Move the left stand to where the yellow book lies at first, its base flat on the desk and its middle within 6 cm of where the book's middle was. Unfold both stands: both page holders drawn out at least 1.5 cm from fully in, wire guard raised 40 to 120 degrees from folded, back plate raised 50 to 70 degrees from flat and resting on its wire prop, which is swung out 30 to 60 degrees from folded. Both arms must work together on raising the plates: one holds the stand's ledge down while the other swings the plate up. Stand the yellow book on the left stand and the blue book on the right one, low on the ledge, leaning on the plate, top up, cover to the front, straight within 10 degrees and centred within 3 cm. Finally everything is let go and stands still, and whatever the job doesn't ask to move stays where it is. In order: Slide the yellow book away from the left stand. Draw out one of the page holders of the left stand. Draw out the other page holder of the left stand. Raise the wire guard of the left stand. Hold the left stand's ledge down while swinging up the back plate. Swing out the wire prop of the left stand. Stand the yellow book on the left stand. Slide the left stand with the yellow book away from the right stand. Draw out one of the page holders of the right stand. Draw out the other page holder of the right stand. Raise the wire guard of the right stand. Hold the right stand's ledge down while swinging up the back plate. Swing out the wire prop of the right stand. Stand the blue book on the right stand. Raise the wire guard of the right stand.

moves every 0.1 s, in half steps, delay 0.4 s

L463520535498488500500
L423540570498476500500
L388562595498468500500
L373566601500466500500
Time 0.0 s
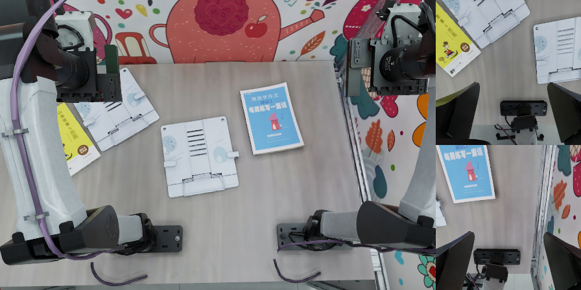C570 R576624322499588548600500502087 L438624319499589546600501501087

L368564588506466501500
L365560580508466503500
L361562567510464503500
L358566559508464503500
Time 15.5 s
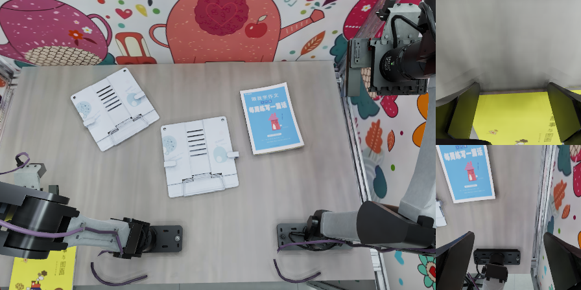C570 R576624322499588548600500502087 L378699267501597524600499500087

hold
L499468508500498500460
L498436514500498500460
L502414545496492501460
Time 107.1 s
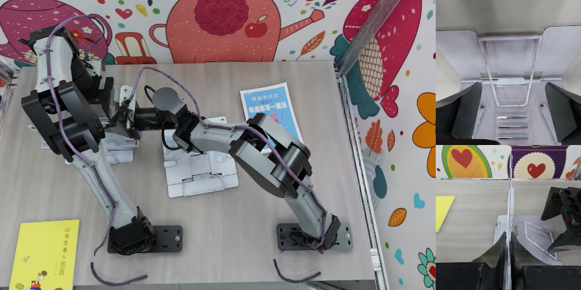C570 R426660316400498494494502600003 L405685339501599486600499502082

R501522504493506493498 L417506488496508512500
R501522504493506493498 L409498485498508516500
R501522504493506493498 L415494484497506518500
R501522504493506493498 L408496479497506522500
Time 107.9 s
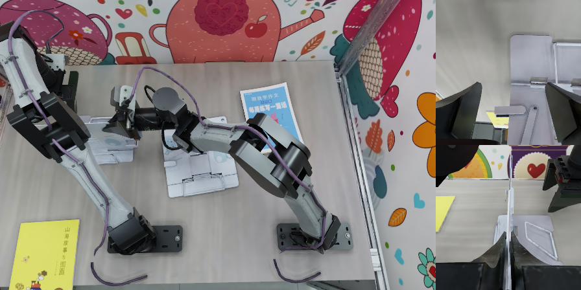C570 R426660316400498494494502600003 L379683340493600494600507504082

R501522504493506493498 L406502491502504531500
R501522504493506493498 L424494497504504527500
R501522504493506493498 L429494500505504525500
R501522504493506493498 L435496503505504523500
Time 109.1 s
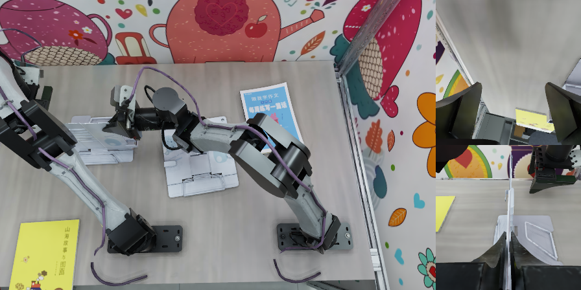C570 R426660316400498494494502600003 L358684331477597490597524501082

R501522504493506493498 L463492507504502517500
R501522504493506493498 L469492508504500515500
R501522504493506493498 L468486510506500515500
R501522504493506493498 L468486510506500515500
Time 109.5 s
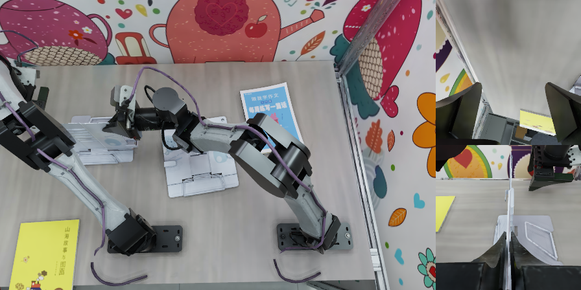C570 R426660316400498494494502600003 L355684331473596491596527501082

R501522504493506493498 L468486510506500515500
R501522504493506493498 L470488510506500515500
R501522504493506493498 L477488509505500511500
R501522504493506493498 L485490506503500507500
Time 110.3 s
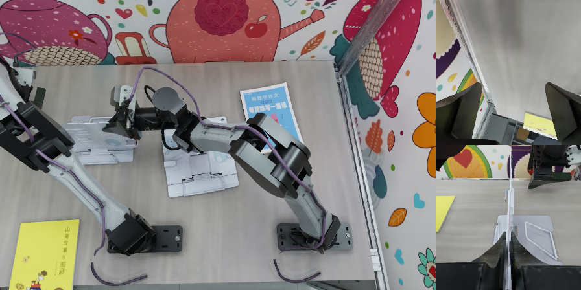C570 R426660316400498494494502600003 L352683331468594492595532501082

R501522504493506493498 L502504500
R501522504493506493498 L502506500
R501522504493506493498 L502506498
R501522504493506493498 L504510499
R501522504493506493498 L502508498
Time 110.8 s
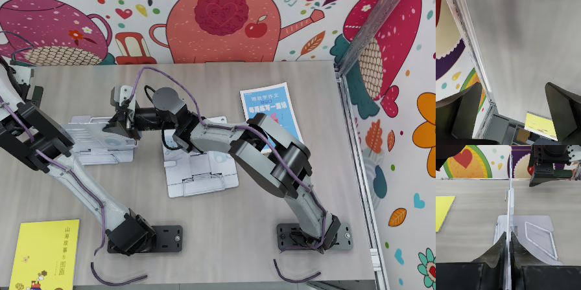C570 R426660316400498494494502600003 L351682332467594493594533501082

R501522504493506493498 L502508498
R501522504493506493498 L502506498
R501522504493506493498
R501522504493506493498
R501522504493506493498
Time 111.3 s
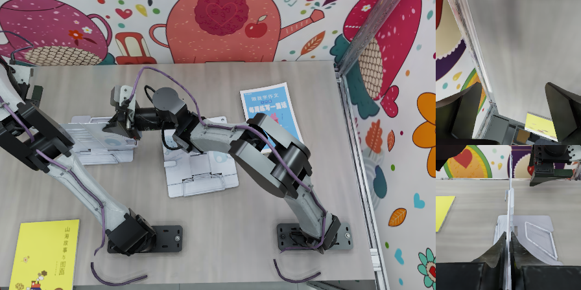C570 R426660316400498494494502600003 L351683332467594493594533501082

R501522518481506491498 L498476457500500500468
R502524531471504492498 L496454415500500500468
R500526542461504490498 L493424380502500502481
R499528546455504490498 L476382382514502512500
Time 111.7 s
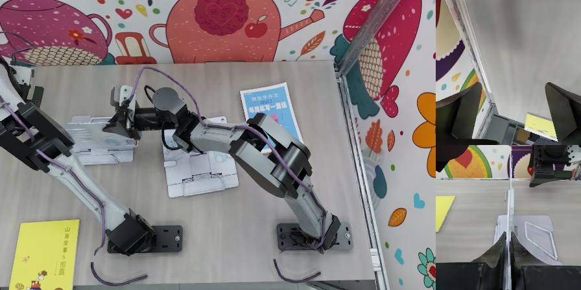C570 R426660316400498494494502600003 L351683332467594493594533501082

R502530545453504489498 L474380387521498511500
R502532541453504489498 L484406387520496503500
R503534539453504489498 L496458374519484482500
R503538539453504491498 L505496361519474466500
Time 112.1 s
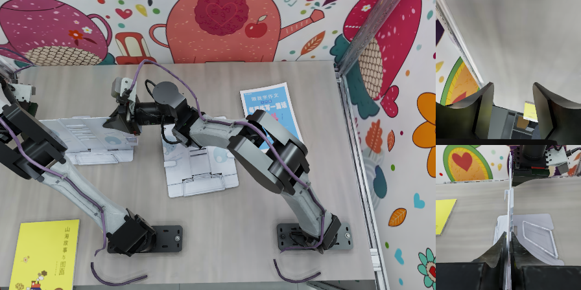C570 R425660321400498494493514599003 L351681313473595485596528502050

R503534525463504491498 L522510356524466459500
R503530510473502492498 L547512355527462453500
R502526498483500492498 L567514368531462452500
R501524494487500492498 L582510378535460450500
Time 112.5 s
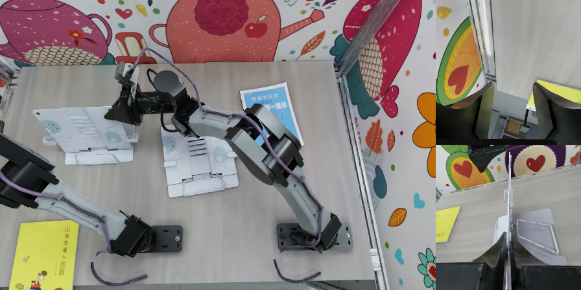C570 R425662328400498495494531595003 L345672291475596489595526514050

R499522492489500492498 L593506396541458453500
R499524492489500492498 L597500411544456458500
R499522492489500492498 L606498424546456460500
R499522492489500492498 L604490436547454464500
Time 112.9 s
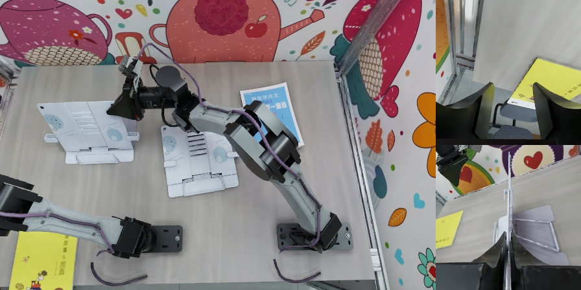C570 R425662331400498496496538592003 L347676263497600497591504541050

R499524492489500492498 L604482450551454469500
R499524492489500492498 L602478462552452475500
R499524492489500492498 L603474474553450479500
R499522492489500492498 L598468481553448481500
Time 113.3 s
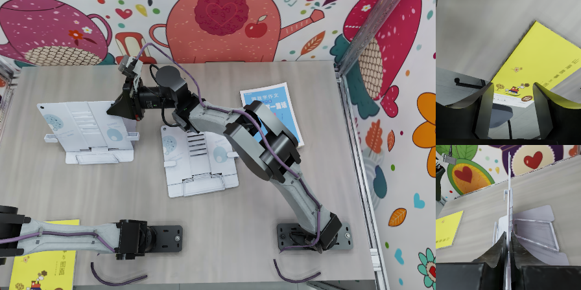C570 R425662331400498496496538592003 L358681242514598516575480563050

R499522492489500492498 L588464490554446487500
R499524492489500492498 L581462497554444491500
R499524492489500492498 L578462505555444496500
R499522492489500492498 L570460508553442497500
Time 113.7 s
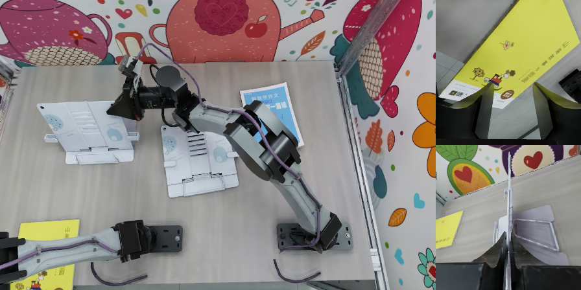C570 R426662331400498496496538592003 L372684229517590540551458575050

R499524492489500492498 L561460511552442501500
R499524492489500492498 L555460512552440503500
R499522492489500492498 L549460513551440507500
R499522492489500492498 L541460512549438509500
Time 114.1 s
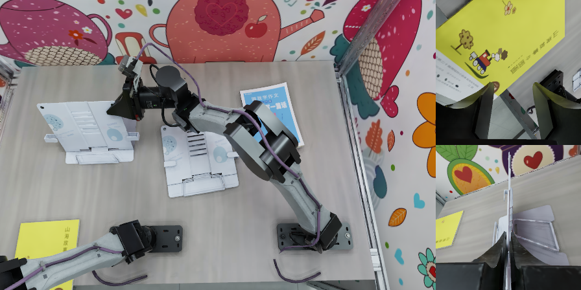C570 R426662331400498496496538592003 L384686222505579561524440576050

R499522492489500492498 L533462509547438513500
R499522492489500492498 L527464506544436514500
R499522492489500492498 L520468503542434516500
R499524492489500492498 L517474496540434518500
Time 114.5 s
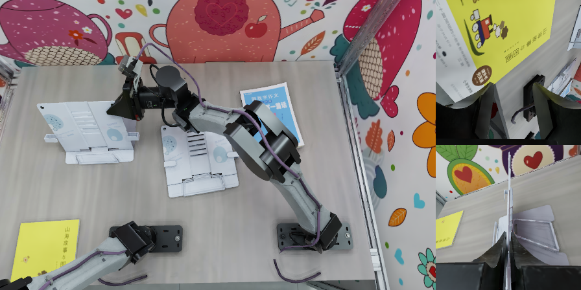C570 R426662331400498496496538592003 L394687218484565574501425566050

R499522492489500492498 L509476493538436519500
R499522492489500492498 L503480490536438519500
R499522492489500492498 L501482492532446519500
R499522492489500492498 L501486492530452516500
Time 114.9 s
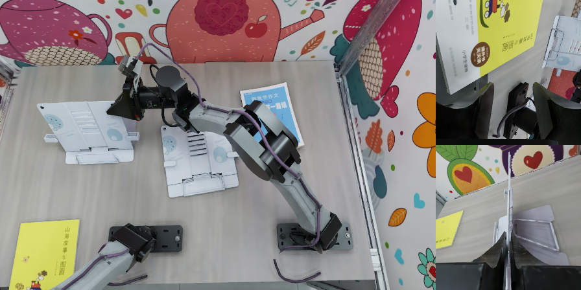C570 R426662331400498496496538592003 L402687215457550575484414549050

R499524492489500492498 L499486490526456516500
R499522492489500492498 L499486490524456516500
R499522492489500492498 L499484490524456516500
R499522492489500492498 L500484488524458516500
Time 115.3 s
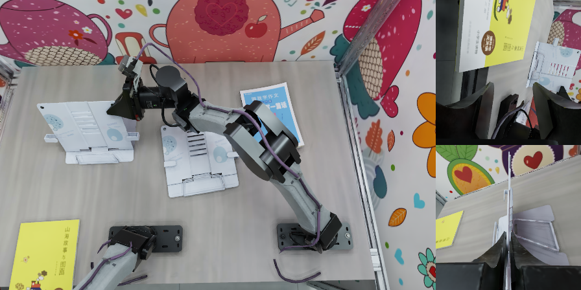C570 R425663331400498496496538592003 L406687212435539565478408533050

R499522492489500492498 L500486486526458516500
R499522492489500492498 L502486484526458516500
R499524492489500492498 L497482492520468513500
R499524492489500492498 L490478497515478510500
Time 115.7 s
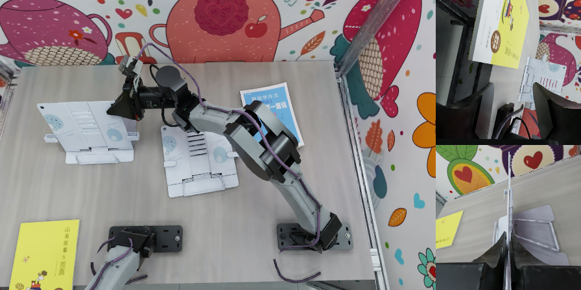C570 R425663331400498496496538592003 L408688210423532555477406524050

R499522492489500492498 L486476502511486508500
R499522492489500492498 L485476504511488506500
R499522492489500492498 L485476506511490506500
R499524492489500492498 L485474506513490506500
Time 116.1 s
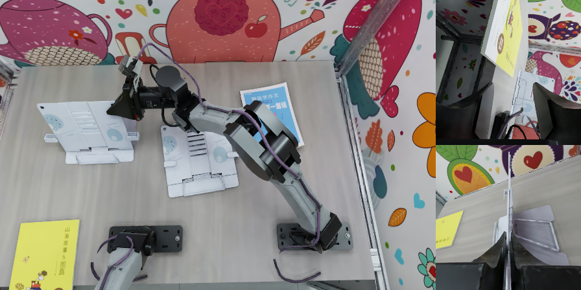C570 R425663331400498496496538592003 L411690207414525544478403514050

R499522492489500492498 L489476505511492506500
R499522492489500492498 L492478503510494503500
R499522492489500492498 L495482503508498501500
R499522492489500492498 L497486504506500499500
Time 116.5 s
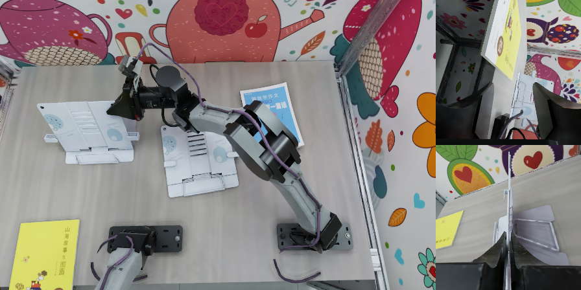C570 R425663331400498496496538592003 L410689207412524542480403512050

R499524492489500492498 L499490504
R499524492489500492498 L499492504
R499522492489500492498 L500494502
R499522492489500492498
